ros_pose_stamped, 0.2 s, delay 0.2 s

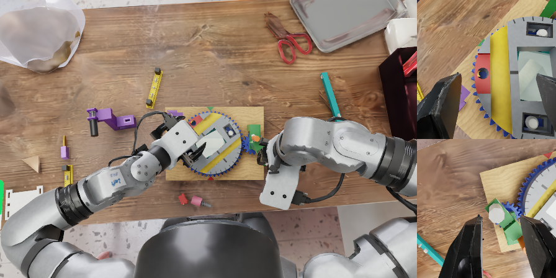R 194 -115 176, -1 7 -100, 30 95 6, 32. L 277 36 121, 59 -57 -57, -77 -60 -20, 67. Camera 106 9 737, 24 -1 -97, -5 -100 0
right_pose: {position: {x: 0.1939, y: -0.1155, z: 0.1763}, orientation: {x: -0.149, y: -0.988, z: -0.032, w: 0.007}}
right_gripper: {position: 0.0324}
left_pose: {position: {x: 0.2775, y: 0.0362, z: 0.1212}, orientation: {x: 0.775, y: -0.428, z: 0.450, w: 0.121}}
left_gripper: {position: 0.0674}

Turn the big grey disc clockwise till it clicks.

right_pose: {position: {x: 0.1953, y: -0.1164, z: 0.1719}, orientation: {x: -0.150, y: -0.988, z: -0.036, w: 0.008}}
right_gripper: {position: 0.0319}
left_pose: {position: {x: 0.2794, y: 0.0343, z: 0.1179}, orientation: {x: 0.774, y: -0.428, z: 0.450, w: 0.122}}
left_gripper: {position: 0.0684}
